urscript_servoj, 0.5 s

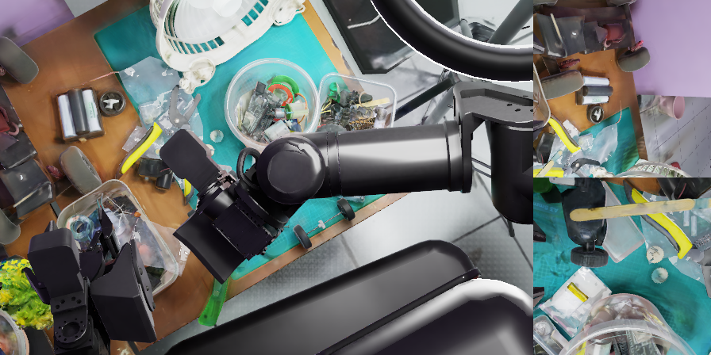R joints -32 -15 71 -83 -112 41 -89, 333 -24 79, 16 -23 -96, 23 -94 26, 35. L joints 24 21 -4 -129 16 50 0, 409 199 167, 77 -22 -61, -28 -96 -1, 55. Camera 168 58 1246, 16 -9 -98, -51 -86 0
servoj([-0.5659, -0.2575, 1.2466, -1.4514, -1.9531, 0.7140, -1.5597]) # right
rq_move(169) # right
servoj([0.4167, 0.3581, -0.0719, -2.2428, 0.2821, 0.8775, -0.0066]) # left
rq_move(120) # left

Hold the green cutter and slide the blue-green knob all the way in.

servoj([-0.5244, -0.2254, 1.3126, -1.5206, -2.0492, 0.1580, -1.5695]) # right
rq_move(168) # right
servoj([0.7685, 0.4958, -0.1455, -2.3627, 0.2009, 0.6767, -0.0475]) # left
rq_move(211) # left
